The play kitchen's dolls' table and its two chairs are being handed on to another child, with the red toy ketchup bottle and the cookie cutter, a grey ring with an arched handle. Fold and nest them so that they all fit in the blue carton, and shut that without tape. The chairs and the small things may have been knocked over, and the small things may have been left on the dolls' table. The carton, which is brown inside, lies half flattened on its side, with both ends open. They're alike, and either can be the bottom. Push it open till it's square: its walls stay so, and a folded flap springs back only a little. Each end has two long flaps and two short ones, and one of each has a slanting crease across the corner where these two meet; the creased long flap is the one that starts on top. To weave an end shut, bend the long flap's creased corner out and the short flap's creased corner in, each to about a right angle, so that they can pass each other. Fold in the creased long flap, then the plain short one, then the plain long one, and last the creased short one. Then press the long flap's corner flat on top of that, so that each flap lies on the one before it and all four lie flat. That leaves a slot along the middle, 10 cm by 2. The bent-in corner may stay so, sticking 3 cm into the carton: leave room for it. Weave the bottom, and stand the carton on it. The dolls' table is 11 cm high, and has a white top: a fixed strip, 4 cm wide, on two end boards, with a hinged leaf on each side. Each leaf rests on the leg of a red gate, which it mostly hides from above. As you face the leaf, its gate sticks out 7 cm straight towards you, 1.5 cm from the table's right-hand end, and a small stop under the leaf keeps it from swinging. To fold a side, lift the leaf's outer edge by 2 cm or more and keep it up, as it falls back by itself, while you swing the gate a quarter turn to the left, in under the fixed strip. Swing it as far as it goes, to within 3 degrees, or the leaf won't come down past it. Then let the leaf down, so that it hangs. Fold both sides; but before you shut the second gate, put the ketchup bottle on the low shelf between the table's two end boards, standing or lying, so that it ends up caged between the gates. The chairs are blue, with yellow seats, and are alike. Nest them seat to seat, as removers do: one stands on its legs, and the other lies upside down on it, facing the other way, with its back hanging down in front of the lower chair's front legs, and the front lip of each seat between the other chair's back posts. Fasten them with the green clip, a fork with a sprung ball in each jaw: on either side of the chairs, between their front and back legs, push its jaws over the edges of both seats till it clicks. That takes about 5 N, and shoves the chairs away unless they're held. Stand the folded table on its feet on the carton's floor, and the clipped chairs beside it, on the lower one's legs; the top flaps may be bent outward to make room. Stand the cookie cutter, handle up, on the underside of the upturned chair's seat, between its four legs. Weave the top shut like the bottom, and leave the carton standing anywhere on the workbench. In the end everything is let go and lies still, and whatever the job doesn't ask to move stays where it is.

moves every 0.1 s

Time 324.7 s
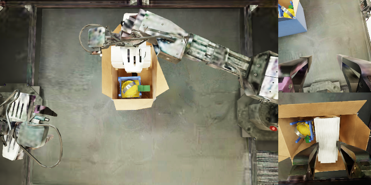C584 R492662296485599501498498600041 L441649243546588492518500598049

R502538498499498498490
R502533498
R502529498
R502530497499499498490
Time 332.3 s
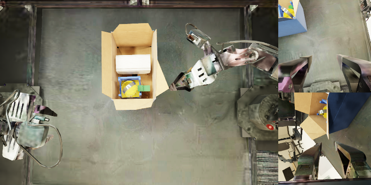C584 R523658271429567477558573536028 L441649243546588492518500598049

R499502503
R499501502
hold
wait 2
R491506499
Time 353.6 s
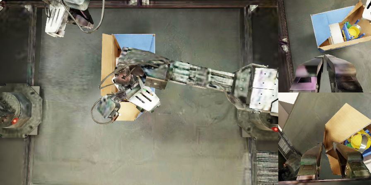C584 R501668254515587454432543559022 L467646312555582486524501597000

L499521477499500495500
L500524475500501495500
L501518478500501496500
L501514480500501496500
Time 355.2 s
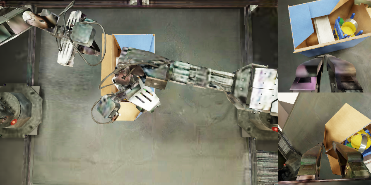C584 R501668254515587454432543559022 L468665299560579485525500597000

L499495496
L499496495
L499495496
L499496497
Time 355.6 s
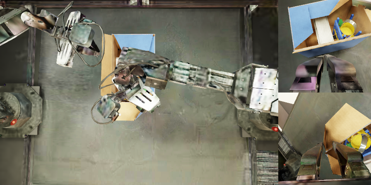C584 R501668254515587454432543559022 L468664298561578485525500597000

L500498498
hold
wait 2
L513495499
L528490499
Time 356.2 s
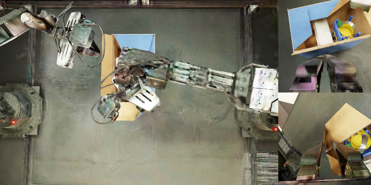C584 R501668254515587454432543559022 L470663297561578484525500597000

L526490500
L530495502
L536499504
L529499504
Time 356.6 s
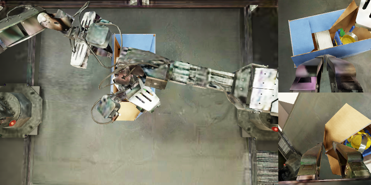C584 R501668254515587454432543559022 L480662297561578484526500597000

L528508503
L531517504
L524513504
L518515503
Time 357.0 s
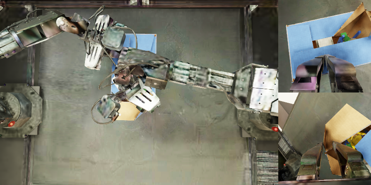C584 R501668254515587454432543559022 L487667297561578484526500597000

L515520503
L511517503
L506510501
R498486507 L497488500500500501514
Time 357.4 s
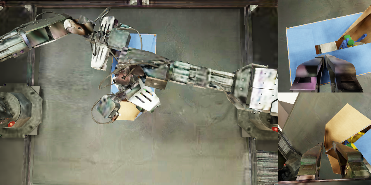C584 R501667255515588454432543559022 L490670297562577485525499597001

R497474514 L492470499500500502506
R498475510502500502500 L479467499500500502508
R500485503504500503500 L470470501502499500500
R501489496506500504500 L462478504502498501500
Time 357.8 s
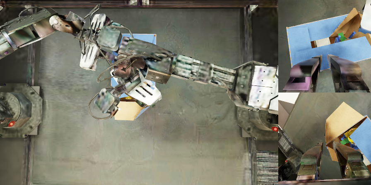C584 R501660258513589456431540561022 L483662295560579484526500596010

R501490493505500503500 L471489504501498501500
R505495486506500504489 L470491502501498502509
R508501480509500506489 L466491500501498502509
R509500475511499508494 L459489500501498503505
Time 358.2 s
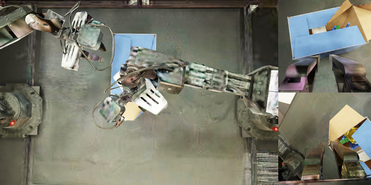C584 R503657254506593464429529564012 L471658295558580485525500597019

R507501479508499505500 L470492502
R506504482508499505495 L470493502501499502510
R505507484510500506495 L466493501501499502510
R505506480512500507500 L460491501501498503505
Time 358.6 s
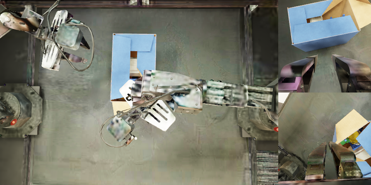C584 R505658249499597475427516566004 L460654294557581486524500597028

R504505483508500505500 L470494502500498502500
R502508485508500505496 L471495495500498503512
R500511489510500506500 L468494489500498503512
R498513487512500507500 L464493485500498504506
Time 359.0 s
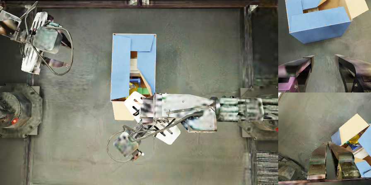C584 R505659244491599486426503568000 L449651291555583488523499597039

R499510487509499505500 L474496491500498503500
R496513490508499505500 L483499483499498503500
R493516493510500506500 L487500473499497504500
R491519492512500507500 L487500465500498504500
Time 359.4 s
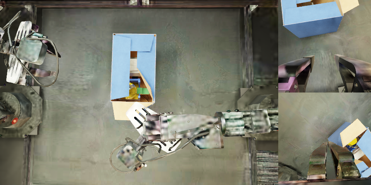C584 R504663241483598497427489567000 L442649283553584490521499598039

R494514492509499505500 L492501474500500503500
R492516493508499505500 L496503475500499503500
R489518497510500507500 L499504471499498504500
R486523496512500508500 L501504462500499504500
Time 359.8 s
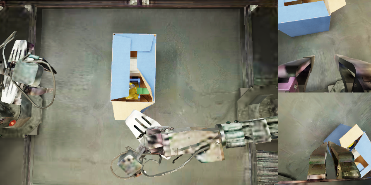C584 R500667240474596507428476565000 L440648272551585490519500598039

R490518495509499505500 L501503473
R489521495509499504500 L502504474
R487525497510500505500 L502504472501498503500
R485529496512500506500 L503504463501499504500
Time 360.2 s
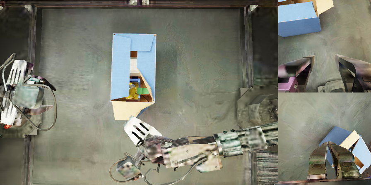C584 R496672239466592517432463563000 L440648260550586491518500598039

R489524495509499504500 L503503474501501503500
R489523495510498504500 L503503475502500503500
R487526496511499505500 L504503473502497503500
R485528495512499506500 L504503462502500503500
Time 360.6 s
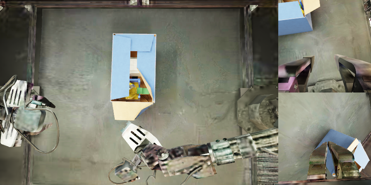C584 R492677238459587528435451559000 L440649248547588491518501598039

R489523495509498504500 L505501473
R489524498511498505500 L506499489
R487527501512499506500 L508497500
R487527500512498506500 L508497502
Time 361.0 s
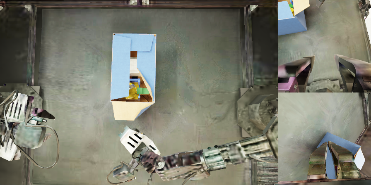C584 R487683238452580537440440553000 L440650242546588491520500598039

R492519504508498503500 L508497502
R497513508505498500500 L507497502
R500510510 L507497502
R500509511 L505498501
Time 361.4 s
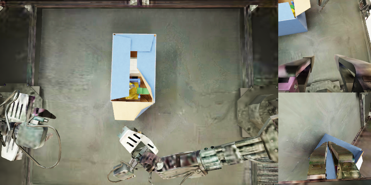C584 R486685240450577540441436549000 L441649242546588491519500598039

R500508511 L503499501
R501507510
R501506509
R500505509
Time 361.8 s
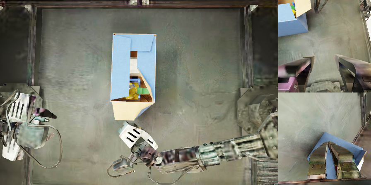C584 R486687243451577540440436549000 L441649243546588492518499598039

R500504506
R500503504
R500502502
hold
hold
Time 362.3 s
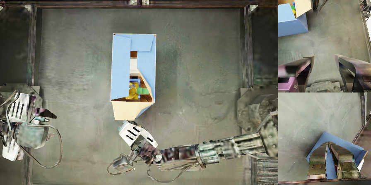C584 R486687245451577541440436549000 L442649243546588492518500598039

hold
hold
hold
hold
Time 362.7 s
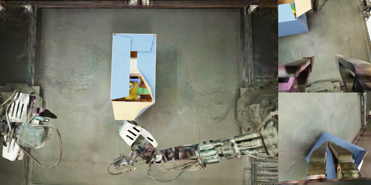C584 R486687245451577541440436548000 L442649243546588492518500598039

hold
R500486501
R501471503
R499457503
R497451503
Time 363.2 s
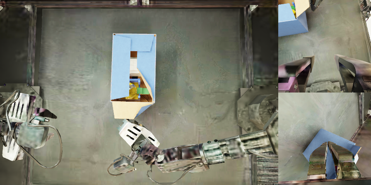C584 R487679246452577541438437547000 L442649243546588492518500598039

R498452508
R498454515
R498460524498500503500
R499466530
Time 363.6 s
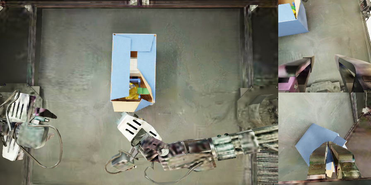C584 R487667252452577541438437547000 L442649243546588492518500598039

R498476536
R498485538
R498500538
R499512535
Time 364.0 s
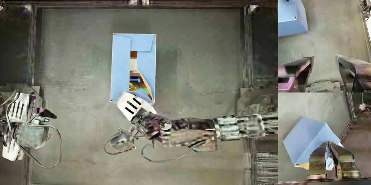C584 R487664265450577540440436548000 L442649243546588492518500598039

R500523526
R500527519
R499521510
R500514504
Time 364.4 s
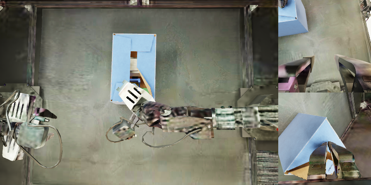C584 R486669271448576540441435547000 L442649243546588492518500598039

R502492505
R504473507
R512459521500499499500
R518450531499497502500
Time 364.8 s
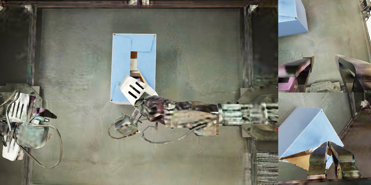C584 R490662275451578539437437545000 L442649243546588492518500598039

R525459531499496502500
R528470526499496502500
R528482517499496501500
R526501499498495501500
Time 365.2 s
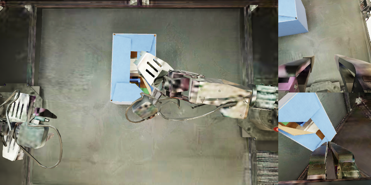C584 R500651285448577537436436542000 L442649243546588492518500598039

R524517486498495500500
R521524479499495500500
R513519482499496500500
R509517482499496500500
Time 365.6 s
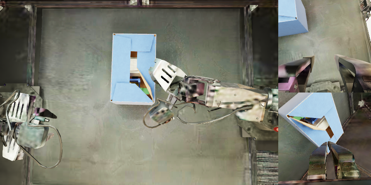C584 R507657281446577534435436540000 L442649243546588492518500598039

R507517484
R507517484
R505515485500498499500
R504513488
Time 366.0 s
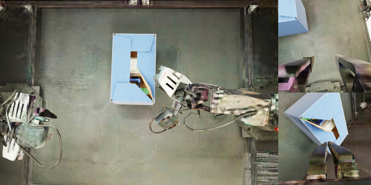C584 R511661277445577534434436539000 L442649243546588492518500598039

R502511489500498500500
R502510490
R502510490499498499500
R502510490
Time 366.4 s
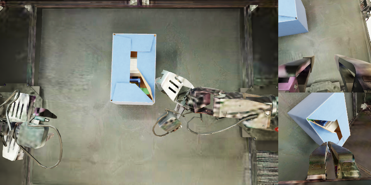C584 R512663276445576533434435538000 L442649243546588492518500598039

R502509491
R500508492
R499505494
R498504495
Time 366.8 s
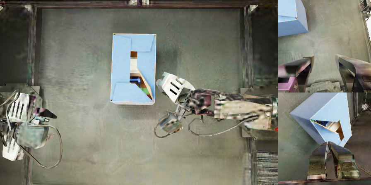C584 R513664275445577533434436538000 L442649243546588492518500598039

R498504495
R498504495
R498504495
R498504496
R499504498
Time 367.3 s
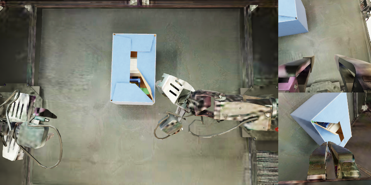C584 R512664274444577532433436538000 L442649243546588492518500598039

R499503499
R499502499
hold
hold
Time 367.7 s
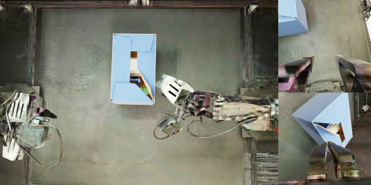C584 R512665273445577532433436538000 L442649243546588492518500598039

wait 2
R488498495
R476495489
R468496484
R466500484
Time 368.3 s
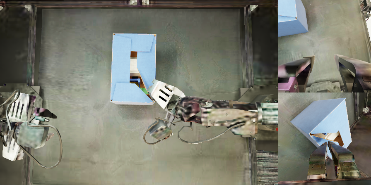C584 R505667269446578532432437539000 L442649243546588492518500598039

R472508488
R478513492
R486508496
R492501497
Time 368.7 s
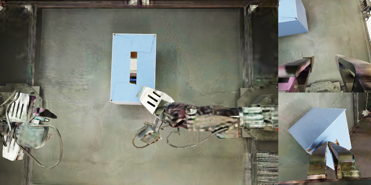C584 R499670267445577532433436538000 L442649243546588492518500598039

R497500498
R498481498
R498462498
R498466498
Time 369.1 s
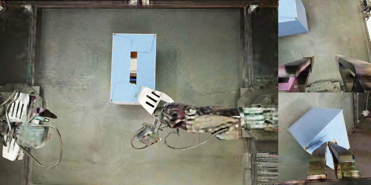C584 R499666267447578532431438538000 L442649243546588492518500598039

R498475499500499503500
R498485499500499503500
R498487500
R498487500
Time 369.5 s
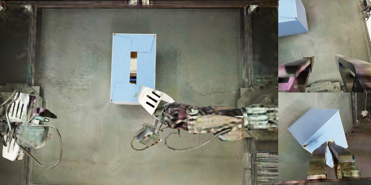C584 R499664266447578532432438538000 L442649243546588492518500598039

R498487500
R498490501
R499495501
R500498501
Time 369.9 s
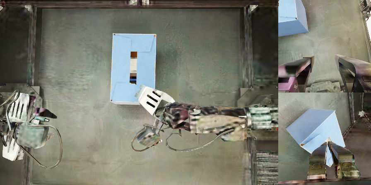C584 R498662266445577532433436538000 L442649243546588492518500598039

hold
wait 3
R514497495494505500514
R527494488488509500508
R525498490490508499500
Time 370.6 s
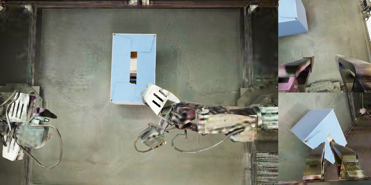C584 R503658265445578529437438546008 L442649243546588492518500598039

R529502486489508498500
R534503484487510498500
R528504487490508498500
R529504486489508498508
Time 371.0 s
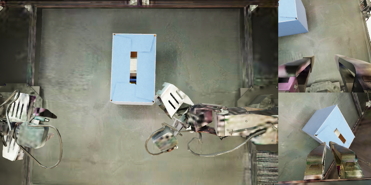C584 R512656261447581524443445561008 L442649243546588492518500598039

R535505483486510497508
R528505486489508497505
R529505486489508497506
R534505484487510497506
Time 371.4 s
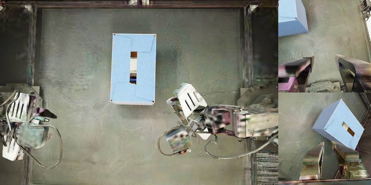C584 R522653257450584518450455574017 L442649243546588492518500598039

R527505487490507497500
R528506486489508497506
R534507484486510496506
R527507487489507497500
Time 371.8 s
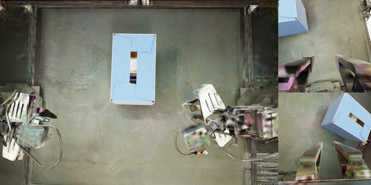C584 R532651253451586511459466585024 L442649243546588492518500598039

R528506486489508497506
R533506484487510496505
R526507487490507496500
R525507487490506496506
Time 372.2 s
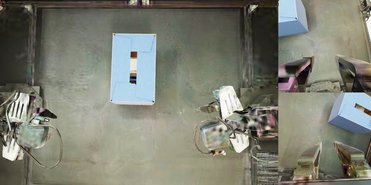C584 R541649249451587504468478592030 L442649243546588492518500598039

R525508487490507496506
R526508487490508496500
R517509491493505496500
R514510492495503495506
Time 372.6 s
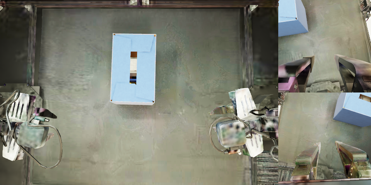C584 R548648246451587498476488596035 L442649243546588492518500598039

R513510493495504495506
R514511493495504495500
R511511493495503496500
R510511494496502496500
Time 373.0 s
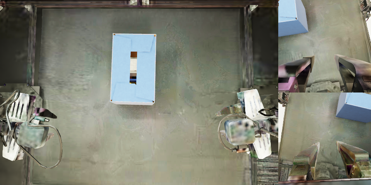C584 R552647244451587495481495598040 L442649243546588492518500598039

R509511495497502496500
R509511495497502495500
R508511494497502495500
R506512495498501495500
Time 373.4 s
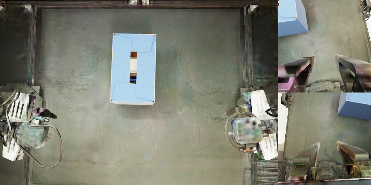C584 R555646243450586493483498599040 L442649243546588492518500598039

R503512497499500495500
R502513498500500495500
R501513498500500495500
R501512499500500496500
